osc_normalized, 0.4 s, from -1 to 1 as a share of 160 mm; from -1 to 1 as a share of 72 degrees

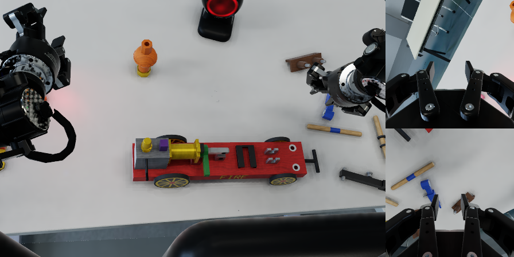R 418 -238 129, 36 -10 -93, 61 78 15, 37. L 483 294 244, 88 -9 -47, -45 -46 -76, 52. Camera 3 197 883, 41 -18 -89, -9 -98 16

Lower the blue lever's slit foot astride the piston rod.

[0.247, -0.422, -0.246, -0.137, -0.043, 0.148, 0.07, 0.000, 0.000, 0.000, 0.000, 0.000, 0.000, -0.24]
